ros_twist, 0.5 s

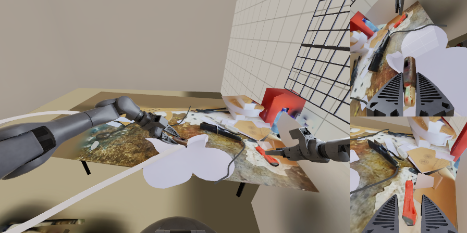R 431 -490 69, 70 12 -70, 23 -97 6, 61. L 480 18 103, 18 -69 -70, -83 28 -49, 33. Base. Camera -119 26 599, 86 0 -50, 0 -100 1

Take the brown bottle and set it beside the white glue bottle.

right_twist: {linear: {x: 0.000, y: 0.000, z: 0.000}, angular: {x: 0.00, y: 0.00, z: 0.00}}
right_gripper: {position: 0.062}
left_twist: {linear: {x: 0.127, y: 0.011, z: 0.109}, angular: {x: -0.54, y: 0.04, z: 0.60}}
left_gripper: {position: 0.000}
cmd_vel: {linear: {x: 0.000, y: 0.000}, angular: {z: 0.000}}
